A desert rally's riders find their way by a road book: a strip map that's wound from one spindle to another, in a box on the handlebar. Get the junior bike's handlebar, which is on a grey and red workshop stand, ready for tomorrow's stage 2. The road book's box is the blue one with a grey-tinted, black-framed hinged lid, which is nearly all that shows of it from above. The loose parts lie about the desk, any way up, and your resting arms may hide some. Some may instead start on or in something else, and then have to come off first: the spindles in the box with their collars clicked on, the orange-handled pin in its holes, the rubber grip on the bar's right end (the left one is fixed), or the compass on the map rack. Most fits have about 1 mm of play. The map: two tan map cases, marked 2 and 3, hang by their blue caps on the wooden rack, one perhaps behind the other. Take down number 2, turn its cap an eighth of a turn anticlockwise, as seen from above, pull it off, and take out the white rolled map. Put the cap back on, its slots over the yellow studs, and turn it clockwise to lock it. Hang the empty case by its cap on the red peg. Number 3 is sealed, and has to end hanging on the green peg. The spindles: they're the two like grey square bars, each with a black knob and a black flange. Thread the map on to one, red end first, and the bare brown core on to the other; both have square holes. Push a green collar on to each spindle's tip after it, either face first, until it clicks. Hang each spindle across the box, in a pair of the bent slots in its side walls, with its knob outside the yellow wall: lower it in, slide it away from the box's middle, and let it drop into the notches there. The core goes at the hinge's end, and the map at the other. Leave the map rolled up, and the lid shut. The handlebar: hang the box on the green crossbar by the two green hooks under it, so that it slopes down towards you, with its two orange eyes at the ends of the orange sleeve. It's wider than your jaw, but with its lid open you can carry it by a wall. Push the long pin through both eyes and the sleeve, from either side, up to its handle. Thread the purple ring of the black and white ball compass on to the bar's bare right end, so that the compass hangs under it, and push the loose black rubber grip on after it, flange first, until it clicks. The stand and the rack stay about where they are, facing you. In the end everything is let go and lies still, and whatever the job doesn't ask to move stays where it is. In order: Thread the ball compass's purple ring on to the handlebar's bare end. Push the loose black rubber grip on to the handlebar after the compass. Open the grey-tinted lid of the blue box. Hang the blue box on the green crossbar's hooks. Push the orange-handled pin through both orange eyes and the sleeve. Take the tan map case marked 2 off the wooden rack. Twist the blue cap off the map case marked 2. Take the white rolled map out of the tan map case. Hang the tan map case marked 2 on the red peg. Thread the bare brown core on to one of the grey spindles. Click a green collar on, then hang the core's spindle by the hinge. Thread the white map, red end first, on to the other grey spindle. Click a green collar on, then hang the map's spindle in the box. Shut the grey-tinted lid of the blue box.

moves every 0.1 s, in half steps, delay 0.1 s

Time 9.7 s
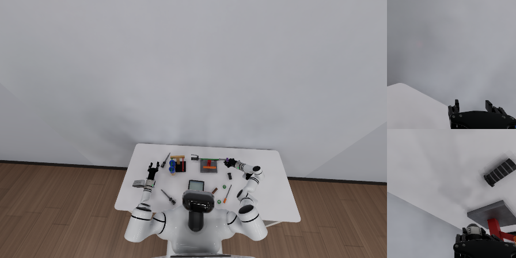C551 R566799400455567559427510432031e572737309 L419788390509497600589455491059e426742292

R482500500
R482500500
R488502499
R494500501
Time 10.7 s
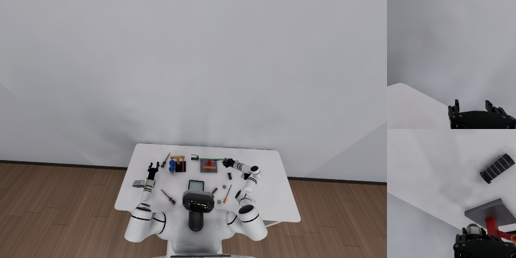C551 R563799400455568558428510432031e570738309 L419788390509497600589455491059e426742292

hold
hold
hold
hold
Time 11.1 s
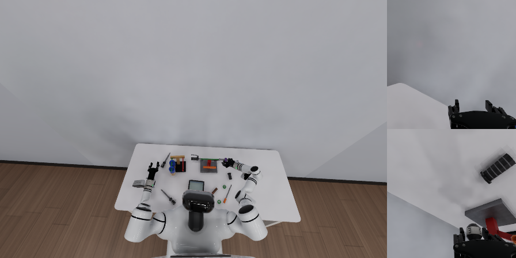C551 R563799400455567558428511432042e570738309 L419788390509497600589455491059e426742292

R516476478
R533450456500498500500
R539464454499488492500
R534486458501478488500
R528498465500472486500
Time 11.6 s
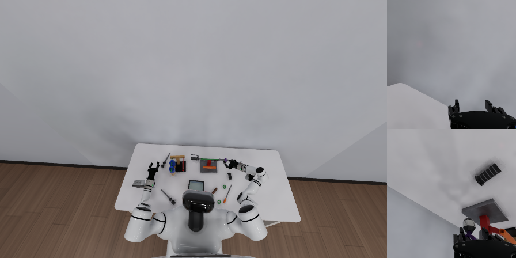C551 R567792393452568556433513427043e573738306 L419788390509497600589455491059e426742292

R529506467500468484500
R529508469500466484500
R527506471500468484500
R523506473500468484500
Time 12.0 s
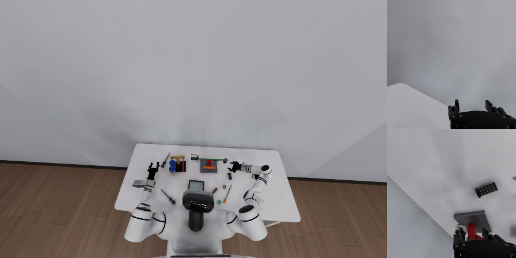C551 R571793387448572546451519415043e581734308 L419788390509497600589455491059e426742292

R520506476500466484500
R516506480502468484500
R514506482504468483500
R510508483502466484500
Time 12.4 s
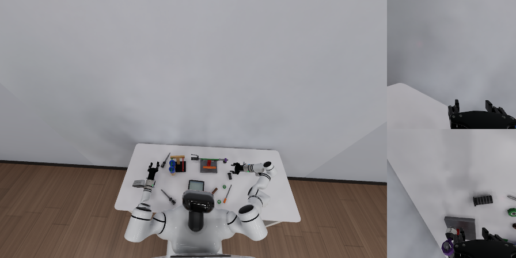C551 R574795382447578534476525406043e587729311 L419788390509497600589455491059e426742292

R510508485502468484500
R509506491504468483500
R507510489504468483500
R505508491504466483500
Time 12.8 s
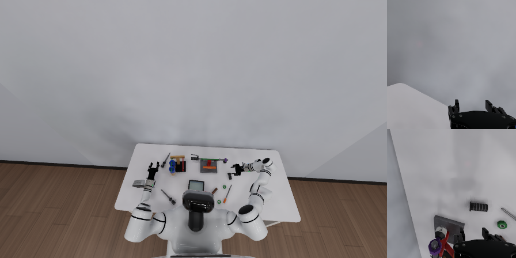C551 R575797378449583524503529404043e589724315 L419788390509497600589455491059e426742292

R507508491506466483500
R506508495506468483500
R505510493504468483500
R501508494506466485500
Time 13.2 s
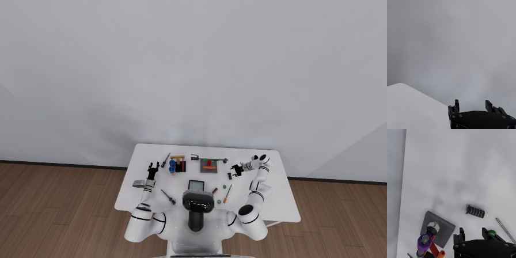C551 R576799376455588514534531411043e588721318 L419788390509497600589455491059e426742292

R503508494506466485500
R501510494506468483500
R497510494506468483500
R497512494504466485500
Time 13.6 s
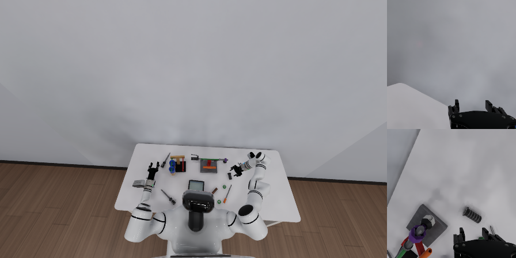C551 R577801375463592509557530424043e586720320 L419788390509497600589455491059e426742292

R499514492504466485500
R498510496506466483500
R495510494506466483500
R497514492506466485500
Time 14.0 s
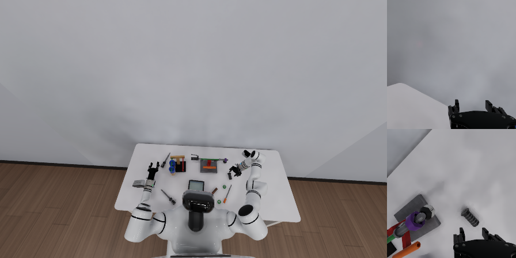C551 R576803374472596505578525442043e583722320 L419788390509497600589455491059e426742292

R499514492506466485500
R499514492504466485500
R497512492504466485500
R499512492506466483500
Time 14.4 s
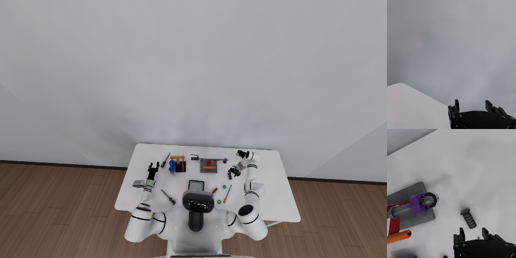C551 R576806373482598503592518465043e581725319 L419788390509497600589455491059e426742292

R499512492506466483500
R497514490504468485500
R497512492506468485500
R499512494506466485500
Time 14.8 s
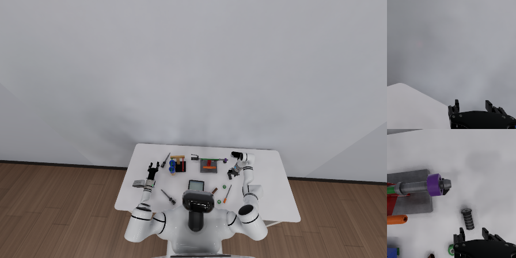C551 R576808372492600505599508490043e579729316 L419788390509497600589455491059e426742292

R499512492504466485500e504514481
R500508496503482492500
hold
R504500500
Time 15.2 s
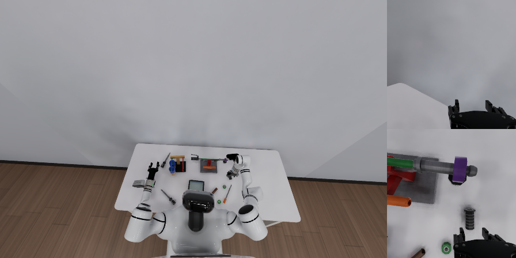C551 R575809371498600507600501508043e579731313 L419788390509497600589455491059e426742292

hold
R504500500
hold
hold
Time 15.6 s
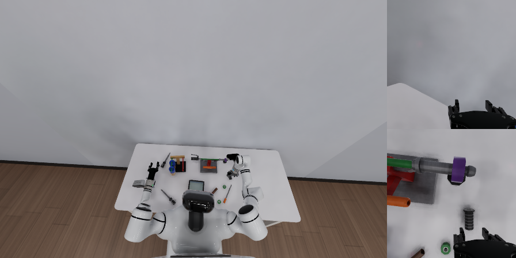C551 R575809371499600507600501508043e579731313 L419788390509497600589455491059e426742292

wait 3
R502522502
R502540502500498498500
R500544498
R496530500
R496522502
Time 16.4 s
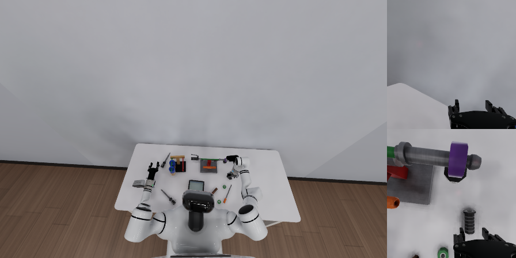C551 R576816371500600507600500508043e578732313 L419788390509497600589455491059e426742292

R496522502
R498520500
R498516500
R496512502
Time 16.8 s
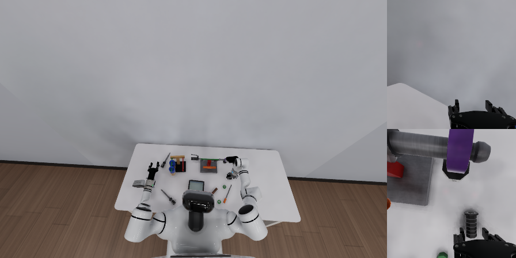C551 R576820371500600507600500508043e577732313 L419788390509497600589455491059e426742292

R496512502
R496514502
R498516502
R496508500500498500460
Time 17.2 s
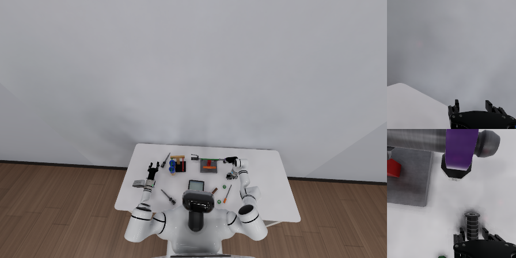C551 R576823372500600507600500508043e576732314 L419788390509497600589455491059e426742292

R496502500500498500460
R496502500500500502471
R498502500500500500478
R498502500500500500478
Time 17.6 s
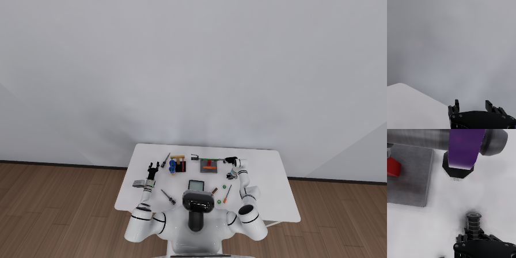C551 R576823372500600507600500509023e576732314 L419788390509497600589455491059e426742291

R498502500500500500478
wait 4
R500476500500496500490 L516488480507508513476
R502450502500492500490 L532476458515516525476
R511450511502480498490 L533474448515518529485
R518462514504472496490 L531476448515518529500
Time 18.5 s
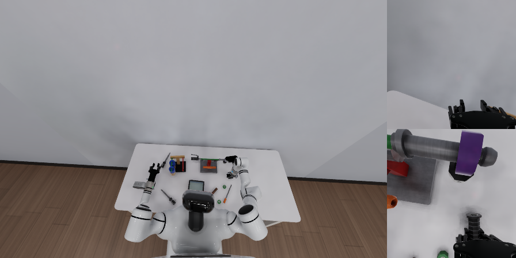C551 R575819372499600507599500512023e577732314 L423785386515493599592464483038e425743290

R522468516503468494490 L533474448517520528500
R522470520505464493490 L531474448517520528500
R522472518503462494490 L531474448517518528500
R520472518503462494490 L533474448517518528500
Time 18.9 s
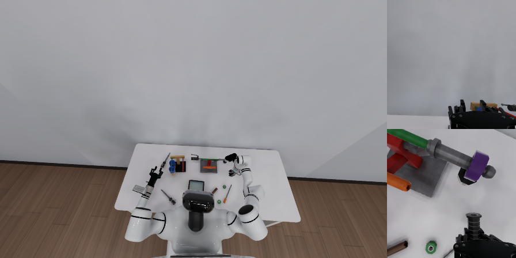C551 R579812375501600509593496536023e581729315 L430779376531487594594487467036e422742286

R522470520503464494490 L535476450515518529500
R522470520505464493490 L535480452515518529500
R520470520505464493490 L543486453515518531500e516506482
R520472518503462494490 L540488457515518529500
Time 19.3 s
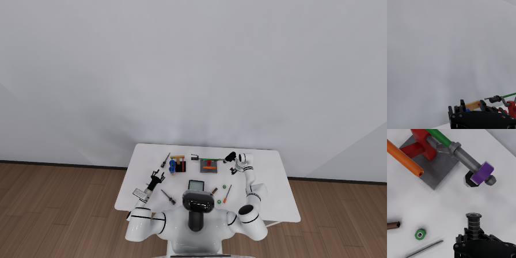C551 R582807378502599512579491561023e584726316 L437774366546484587589512455036e425744282

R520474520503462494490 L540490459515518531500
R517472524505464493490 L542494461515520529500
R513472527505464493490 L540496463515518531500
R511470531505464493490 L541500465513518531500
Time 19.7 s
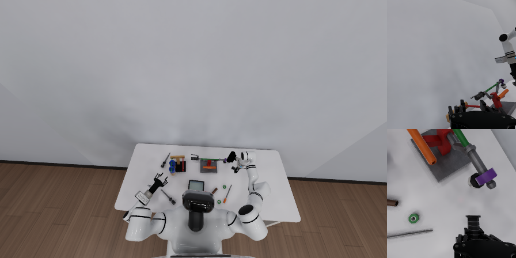C551 R586802382502599515554486583023e587723317 L446772357562487577575539446036e428745279

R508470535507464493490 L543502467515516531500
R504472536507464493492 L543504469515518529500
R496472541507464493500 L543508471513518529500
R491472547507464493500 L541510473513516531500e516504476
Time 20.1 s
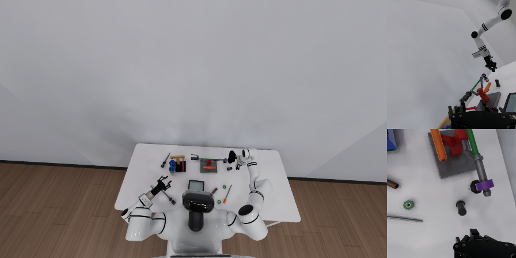C551 R586797388502598519532481593000e588719319 L454772351573493568559557443036e431746278

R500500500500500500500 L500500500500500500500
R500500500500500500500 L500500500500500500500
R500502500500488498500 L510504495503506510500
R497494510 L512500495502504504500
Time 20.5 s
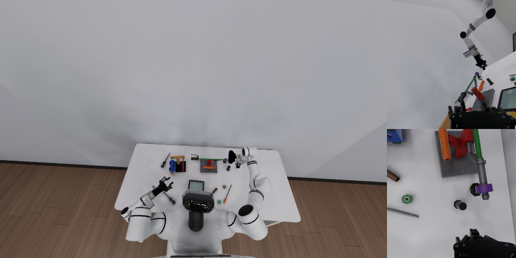C551 R586796391501598521519479596000e588718321 L458773349577498563548566443036e432746275

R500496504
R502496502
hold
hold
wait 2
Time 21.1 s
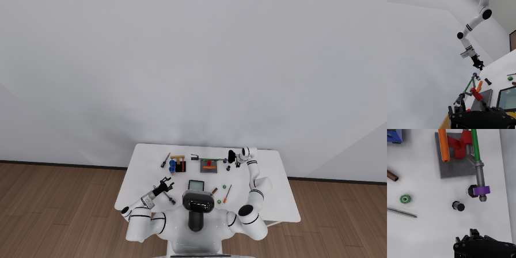C551 R586795392501597522518478596000e588718320 L459773348578499563547567442036e433746275

hold
R495500487501490488540
R489502473503480475540
R482506464505474471535
R484508462505472471515
R482506464505472473505
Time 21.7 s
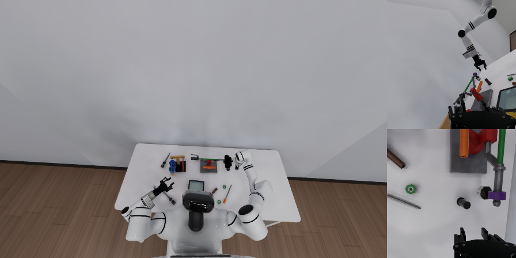C551 R584794388513596526503474596040e589721317 L459773348578499563547567442036e433746275

R482506464505474473500
R480506466505474473500
R480508468505474475500
R479506470507472475500
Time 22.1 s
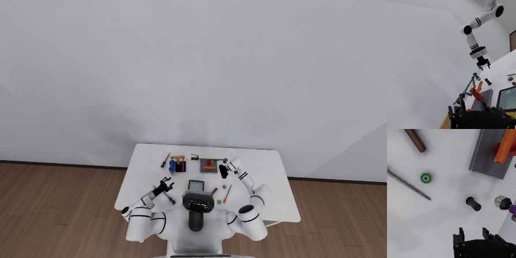C551 R581795381528590535475472593044e590727310 L459773348578499563547567442036e433746275

R478506468507472475500
R475508471508472477500
R475508473508472479500
R475510477508472479500
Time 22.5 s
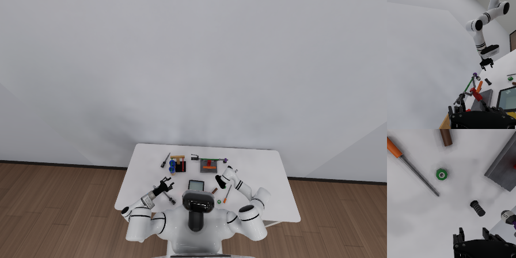C551 R578796376535582545454474585044e589731306 L459773348578499563547567442036e433746275

R478512482508472477500
R481516492510472477500
R482518500510472477500
R487524511509474475500
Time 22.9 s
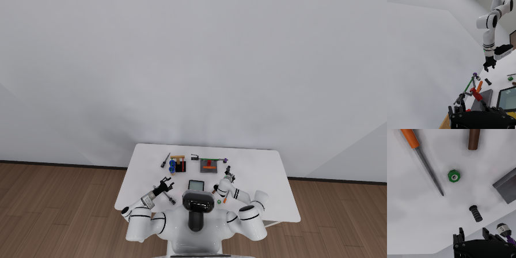C551 R573799372538571559430479569044e589734302 L459773348578499563547567442036e433746275

R490528521509474475500
R491530529507476475500
R493528531508480479500
R493522529508484485500
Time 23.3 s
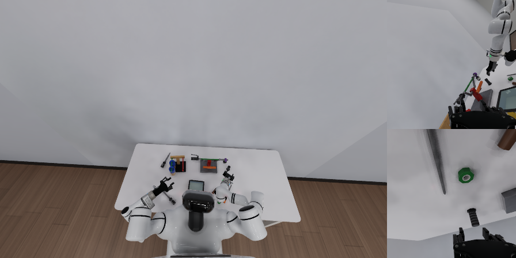C551 R572804376538562569418489556044e586735301 L459773348578499563547567442036e433746275

R496512515503490492500
R495510513501492492500
R494512517503492492500
R496512515503492492500
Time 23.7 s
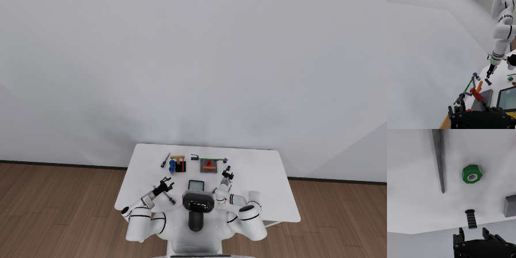C551 R571807380537556574413494548044e584736302 L459773348578499563547567442036e433746275

R493510513503492494500
R495510513503492494500e491510489
R495510511503492494500e489512487
R499514506501494494500
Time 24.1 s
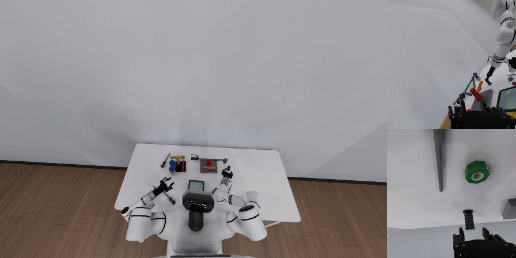C551 R571809383536551578409498542044e582737302 L459773348578499563547567442036e433746275

R498510504
R496504502
R494500503
R494500501
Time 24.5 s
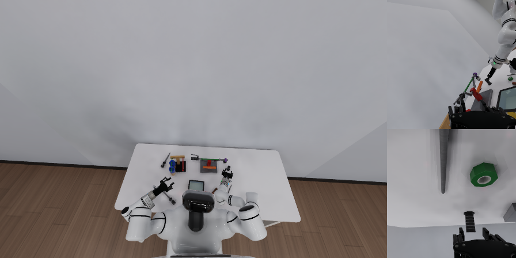C551 R571810384536550579409501541044e581738301 L459773348578499563547567442036e433746275

R496500500
hold
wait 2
R506510519
R510518533
